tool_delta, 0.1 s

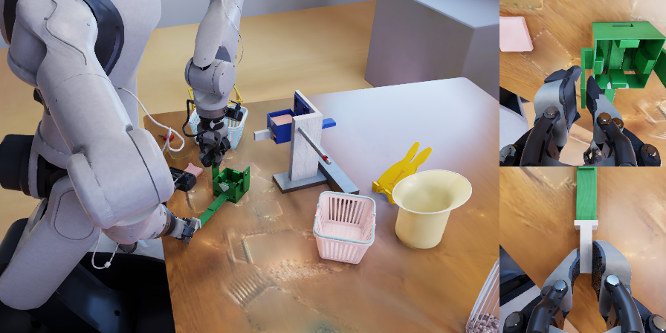R -140 796 850, 34 71 61, 88 -2 -47, 11. L -87 741 1040, 0 100 0, 88 0 -48, 4. Camera 822, 0 59 81, 100 0 0

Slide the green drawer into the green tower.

R506500507500500500489 L500500500500500500496
